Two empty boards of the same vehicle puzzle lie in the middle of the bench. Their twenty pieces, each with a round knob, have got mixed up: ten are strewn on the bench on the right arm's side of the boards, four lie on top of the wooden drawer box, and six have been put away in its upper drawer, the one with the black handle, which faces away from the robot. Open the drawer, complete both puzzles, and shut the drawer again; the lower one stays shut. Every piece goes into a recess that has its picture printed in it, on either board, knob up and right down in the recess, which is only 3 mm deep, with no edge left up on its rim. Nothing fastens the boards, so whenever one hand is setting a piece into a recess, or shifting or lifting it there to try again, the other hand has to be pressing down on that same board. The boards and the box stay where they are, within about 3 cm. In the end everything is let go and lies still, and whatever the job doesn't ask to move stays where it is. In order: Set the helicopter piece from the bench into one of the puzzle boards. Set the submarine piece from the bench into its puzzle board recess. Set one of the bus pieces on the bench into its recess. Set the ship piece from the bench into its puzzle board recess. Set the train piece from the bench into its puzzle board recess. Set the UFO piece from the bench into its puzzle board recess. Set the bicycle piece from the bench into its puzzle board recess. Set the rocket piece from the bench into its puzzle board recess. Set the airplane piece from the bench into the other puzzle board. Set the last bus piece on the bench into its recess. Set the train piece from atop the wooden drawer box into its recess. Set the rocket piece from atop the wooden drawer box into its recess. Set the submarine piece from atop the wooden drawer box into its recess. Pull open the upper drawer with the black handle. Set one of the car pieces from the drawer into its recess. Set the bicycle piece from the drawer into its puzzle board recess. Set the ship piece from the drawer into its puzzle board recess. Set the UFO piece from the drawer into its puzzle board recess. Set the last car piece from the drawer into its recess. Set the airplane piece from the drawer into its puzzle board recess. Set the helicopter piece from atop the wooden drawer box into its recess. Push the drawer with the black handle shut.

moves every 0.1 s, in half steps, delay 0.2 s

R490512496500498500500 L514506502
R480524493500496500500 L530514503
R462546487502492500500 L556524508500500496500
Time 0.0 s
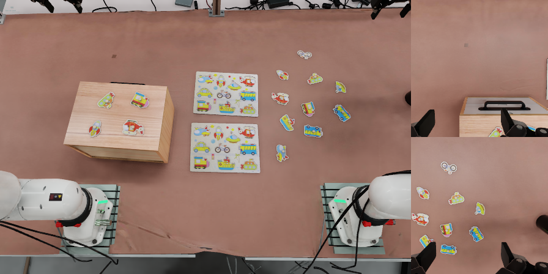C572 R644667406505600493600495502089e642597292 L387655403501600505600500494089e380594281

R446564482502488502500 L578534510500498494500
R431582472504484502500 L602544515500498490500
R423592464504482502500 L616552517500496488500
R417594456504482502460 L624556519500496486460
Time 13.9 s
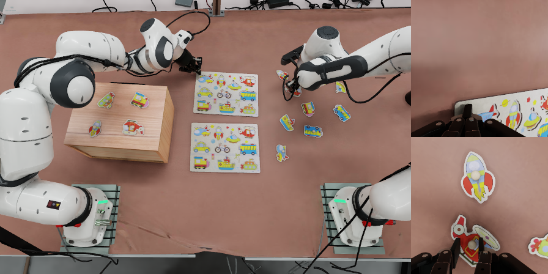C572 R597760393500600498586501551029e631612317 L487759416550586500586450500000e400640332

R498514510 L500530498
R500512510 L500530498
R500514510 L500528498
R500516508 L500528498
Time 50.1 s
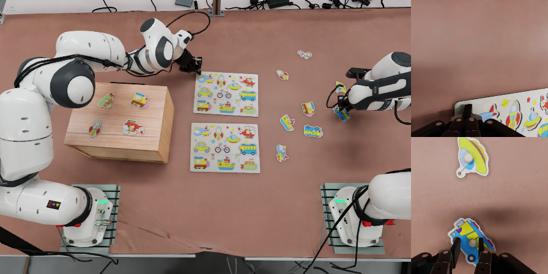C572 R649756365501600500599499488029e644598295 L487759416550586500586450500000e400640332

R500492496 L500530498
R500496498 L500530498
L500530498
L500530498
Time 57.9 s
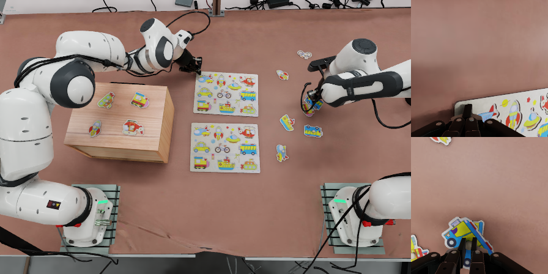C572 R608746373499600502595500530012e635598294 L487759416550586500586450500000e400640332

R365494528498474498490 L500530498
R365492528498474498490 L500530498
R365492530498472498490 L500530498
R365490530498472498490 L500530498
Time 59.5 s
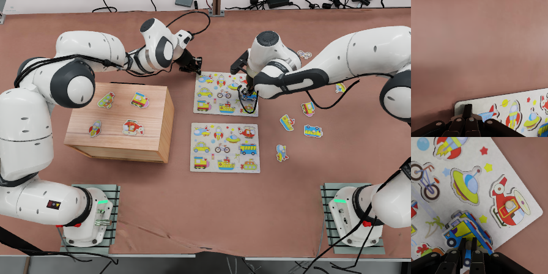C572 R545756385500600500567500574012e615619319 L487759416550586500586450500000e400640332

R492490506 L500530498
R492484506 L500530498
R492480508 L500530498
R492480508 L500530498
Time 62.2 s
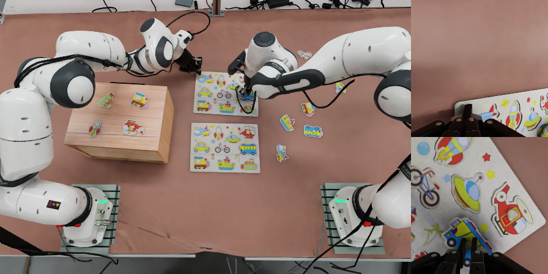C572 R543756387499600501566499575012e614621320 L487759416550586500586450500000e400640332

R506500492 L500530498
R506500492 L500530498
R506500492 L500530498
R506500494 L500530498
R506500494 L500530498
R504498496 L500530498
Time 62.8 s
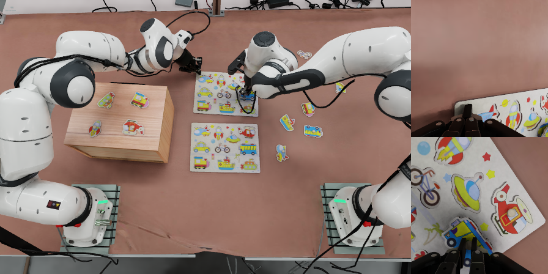C572 R543756387500600501566499575012e614621320 L487759416550586500586450500000e400640332

L500530498
L500530498
L500530498
L500530498
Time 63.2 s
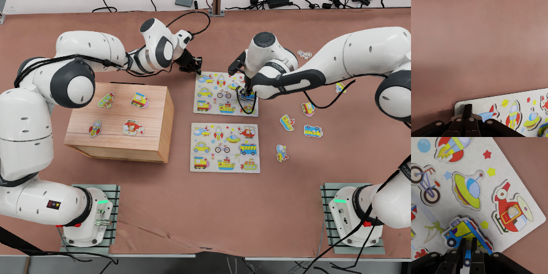C572 R544756386500600501566499575012e614621319 L487759416550586500586450500000e400640332

L500530498
L500530498
L500530498
L500530498
L500530498
R500504500 L500530498
R500508500 L500530498
R498512500 L500530498
R498514502 L500530498
R496514502 L500530498
R494514504 L500530498
R492514504 L500530498
R492514504 L500530498
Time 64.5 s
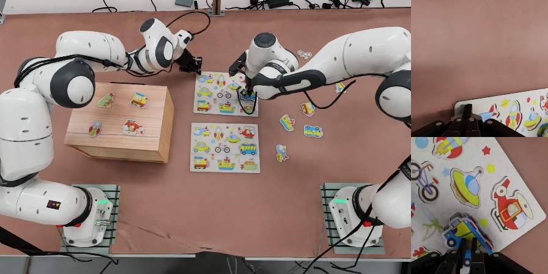C572 R545757386501600500566499575012e614620319 L487759416550586500586450500000e400640332

R492514504 L500530498
R490514506 L500530498
R490514506 L500530498
R490514506 L500530498
R490516506 L500530498
R490516506 L500530498
R490516506 L500530498
R488516506 L500530498
R488518508 L500530498
R488518508 L500530498
R488518508 L500530498
R488516510 L500530498
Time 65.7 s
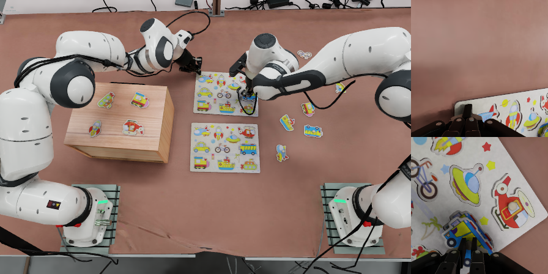C572 R545758385501600500566499575012e614621320 L487759416550586500586450500000e400640332

R488516510 L500530498
R488514510 L500530498
R488514510 L500530498
R488512510 L500530498
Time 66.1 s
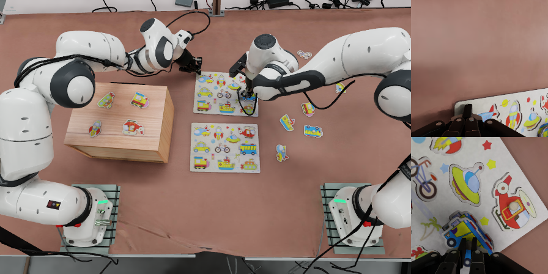C572 R545758385501600500566500575012e614621320 L487759416550586500586450500000e400640332

R488512510 L500530498
R488510508 L500530498
R490508508 L500530498
R492508506 L500530498
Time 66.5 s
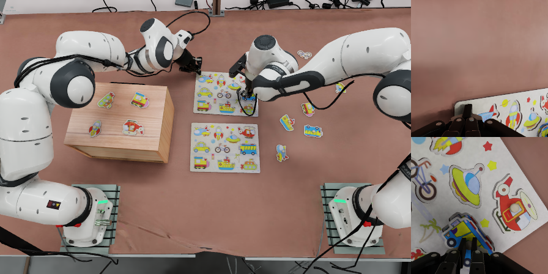C572 R545759385500600500566500575012e614621320 L487759416550586500586450500000e400640332

R494508506 L500530498
R496508504 L500530498
R498506504 L500530498
R498506504 L500530498
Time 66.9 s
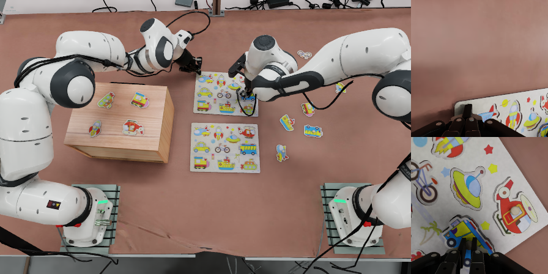C572 R544759386500600501565499576012e613622320 L487759416550586500586450500000e400640332

R498504504 L500530498
R498502504 L500530498
R496500506 L500530498
R496498506500504500490 L500530498
R496498506 L500530498
R498500504 L500530498
R498498504 L500530498
R498498504 L500530498
R498498504 L500530498
R498500504 L500530498
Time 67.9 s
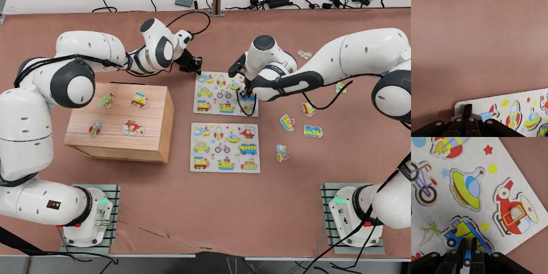C572 R544760386500600501565499576012e613622321 L487759416550586500586450500000e400640332

R498500504 L500530498
R498502504 L500530498
R498502504 L500530498
R498502502 L500530498
R498502502 L500530498
R498502502 L500530498
R498502502 L500530498
R498502502 L500530498
R498502502 L500530498
L500530498
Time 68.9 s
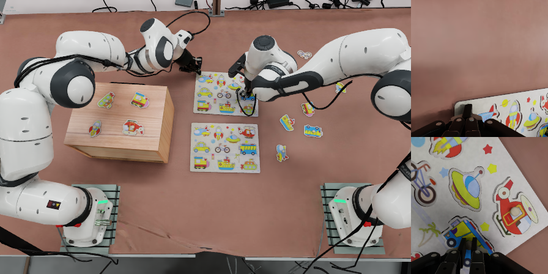C572 R544760386500600501566499575012e613622321 L487759416550586500586450500000e400640332

L500530498
L500530498
L500530498
L500530498
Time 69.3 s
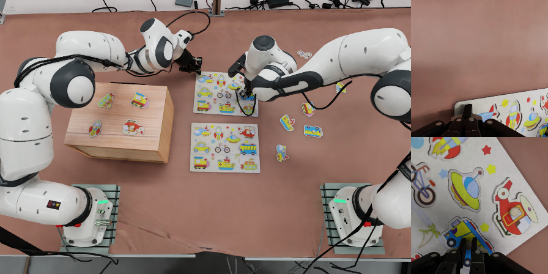C572 R544760386500600501567499575012e613622321 L487759416550586500586450500000e400640332

R500502500500500498517 L500530498
R500502500500500498517 L500530498
R500502500500500498517 L500530498
R502502498500500500509 L500530498
R502502496 L500530498
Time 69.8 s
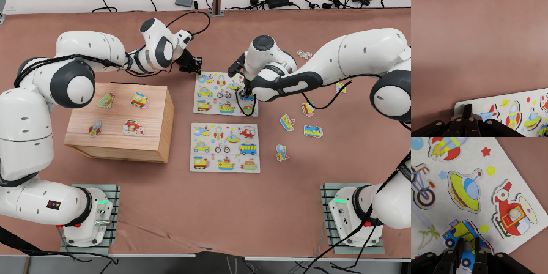C572 R544760387500600502567499575029e613623321 L487759416550586500586450500000e400640332

R502502496 L500530498
R502502496 L500530498
R502500496 L500530498
R502500496 L500530498
R502500496 L500530498
R502500496 L500530498
R502500496 L500530498
R502500496 L500530498
R502486496 L500530498
R502470494498502500500 L500530498
R512444488498516500500 L500530498
R523418481498530500500 L500530498
R551408455498544500500 L500530498
R580410432496552500500 L500530498
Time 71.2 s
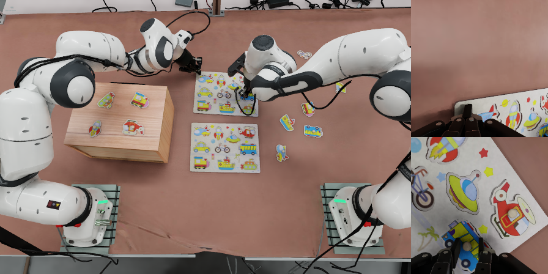C572 R544758387500600502571498571029e613621319 L487759416550586500586450500000e400640332

R609430411496556500500 L500528498
R625450399496558500500 L500528498
R629466400498558500500 L500528498
R627474400500560502500 L500530498
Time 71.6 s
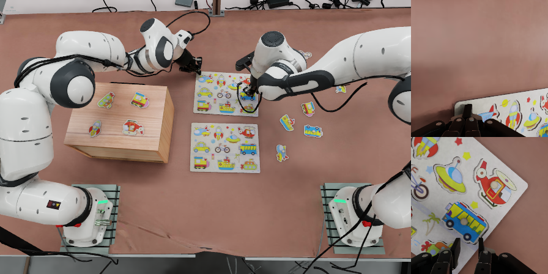C572 R553750380501600500587499549029e618612312 L487759416550586500586450500000e400640332

R625476401500560502500 L500530498
R621476401502560502500 L500530498
R613476409502556502500 L500530498
R602480417502552502500 L500530498
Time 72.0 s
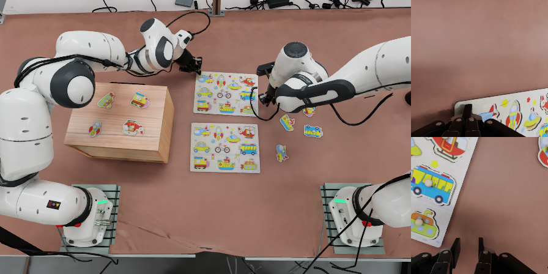C572 R568750369501600499597499525029e623605303 L487759416550586500586450500000e400640332

R586486430502544502500 L500530498
R572494442504538502500 L500530498
R553502457504532504500 L500530498
R539508469502526504500 L500530498
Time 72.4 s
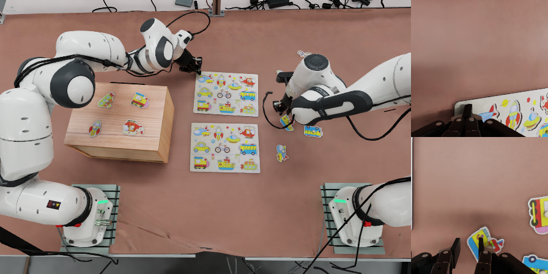C572 R583751357502600499600498498029e627599294 L487759416550586500586450500000e400640332

R525508481502518504500 L500530498
R516506488502512502500 L500530498
R510502494502506502500 L500530498
R506502496 L500530498
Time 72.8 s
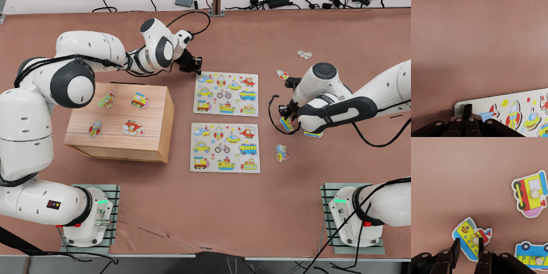C572 R586754354501600499599499489029e628599293 L487759416550586500586450500000e400640332

R506500498 L500530498
R506498498 L500530498
R506496498 L500530498
R506496498 L500530498
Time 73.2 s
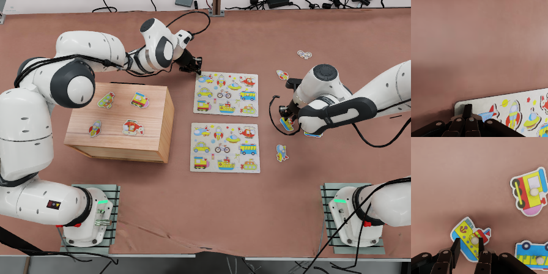C572 R587755353500600499599500487029e628599294 L487759416550586500586450500000e400640332

R506494498 L500530498
R506494498 L500530498
R506494498 L500530498
R506494498 L500530498
R506494498 L500530498
R504494496 L500530498
R504494496 L500530498
R504494498 L500530498
R504494498 L500530498
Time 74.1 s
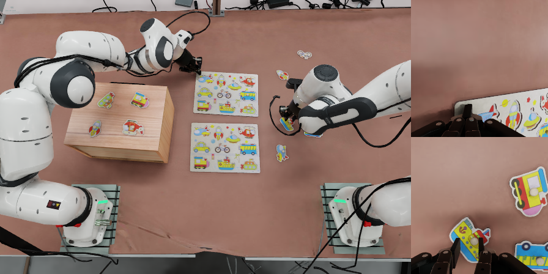C572 R587755353500600500599500487029e628599294 L487759416550586500586450500000e400640332

R502492500 L500530498
R502492498 L500530498
R502492498 L500530498
R502492498 L500530498
R502492498 L500530498
R502492498 L500530498
R502492498 L500530498
R502494498 L500530498
R502494498 L500530498
R500496498 L500530498
L500530498
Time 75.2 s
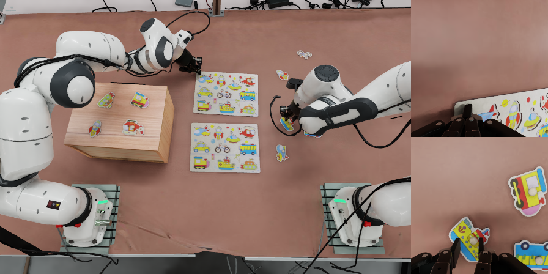C572 R587755353500600500599500487029e628599293 L487759416550586500586450500000e400640332

L500530498
L500530498
L500530498
R504508498 L500530498
R508516498 L500530498
R508516500 L500530498
R506522502 L500530498
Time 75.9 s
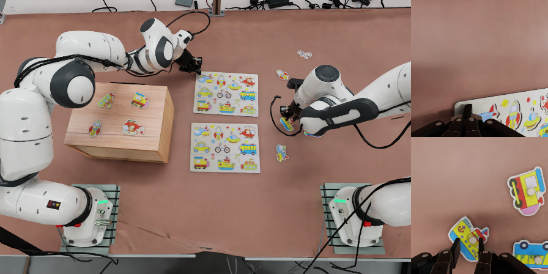C572 R588755353500600500599500487029e628598293 L487759416550586500586450500000e400640332

R502526504 L500530498
R500526504 L500530498
R498528504 L500530498
R498530506 L500530498
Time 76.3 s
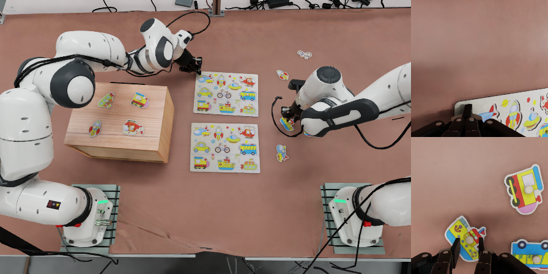C572 R589756353500600500599500486029e628599293 L487759416550586500586450500000e400640332

R498530506 L500530498
R498530506 L500530498
R498528506 L500530498
R496526506 L500530498
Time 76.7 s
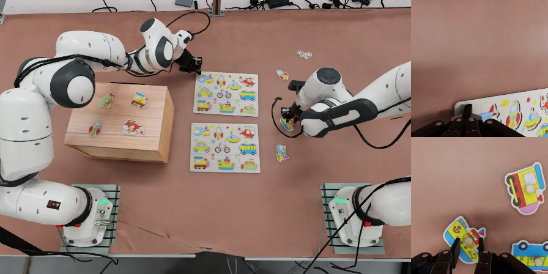C572 R589757352499600500599501486029e628599295 L487759416550586500586450500000e400640332

R496524508 L500530498
R496522508 L500530498
R494520508 L500530498
R494520508 L500530498
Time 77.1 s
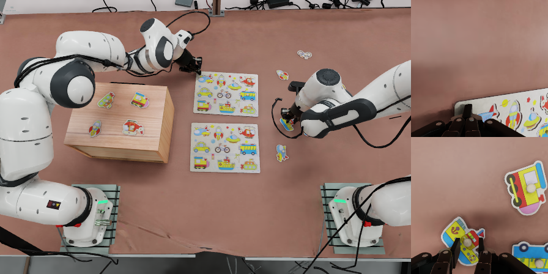C572 R589758352499600500599501486029e628600296 L487759416550586500586450500000e400640332

R494518508 L500530498
R494518508 L500530498
R494518508 L500530498
R494518508 L500530498
R494518508 L500530498
R494518508 L500530498
R492514508 L500530498
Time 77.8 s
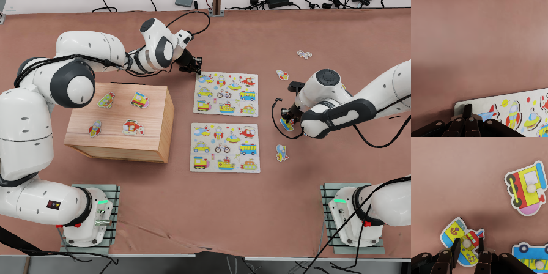C572 R589759352500600500599500486029e627600297 L487759416550586500586450500000e400640332

R494508508 L500530498
R496504506 L500530498
R496504504 L500530498
R498504504 L500530498
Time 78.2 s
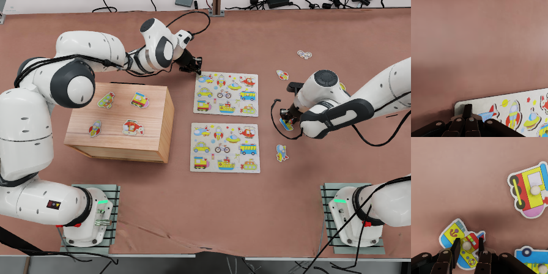C572 R589761353500600500599500487029e627601298 L487759416550586500586450500000e400640332

R498504504 L500530498
R498504504 L500530498
R498504504 L500530498
R498504504 L500530498
R498504502 L500530498
R498504500 L500530498
L500530498
L500530498
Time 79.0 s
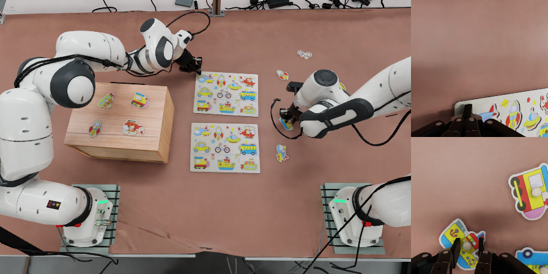C572 R589761353500600501599500487029e627601298 L487759416550586500586450500000e400640332

R500504498498500500471 L500530498
R500504498498500500471 L500530498
R500504498498500500472 L500530498
R500506494498500500487 L500530498
